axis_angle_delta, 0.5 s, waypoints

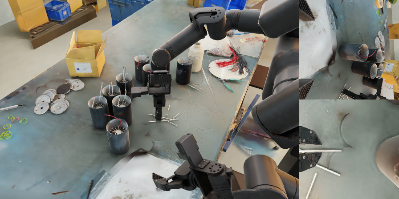R 451 -8 32, 0 1 -100, 55 -83 -1, 16. L 260 316 210, 76 -26 -60, -31 -95 3, 108. Camera 91 702 881, 37 -64 -68, -87 -50 0

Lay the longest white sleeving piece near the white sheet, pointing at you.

right position: 0.0 0.2 -2.1; rotation: 0.00 0.86 0.51 0.1; gripper: 1.6
